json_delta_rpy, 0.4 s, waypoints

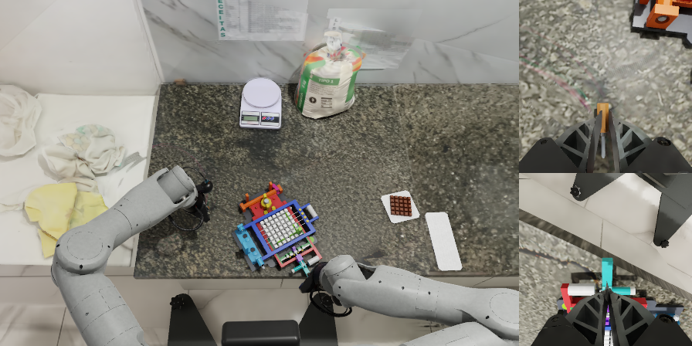R 286 -171 75, 29 15 -94, -49 87 -1, 2. L 514 162 36, 15 -22 -96, -81 -59 1, 10. Camera 8 12 1236, 47 -2 -88, -2 -100 2

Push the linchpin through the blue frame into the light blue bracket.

{"right": {"position": {"x": -0.1, "y": 0.0, "z": -0.1}, "rotation": {"roll": 0.0, "pitch": -0.1, "yaw": 0.0}, "grip": 0.01}, "left": {"position": {"x": -8.9, "y": 8.3, "z": 1.9}, "rotation": {"roll": 0.6, "pitch": 0.2, "yaw": -17.5}, "grip": 0.00}}
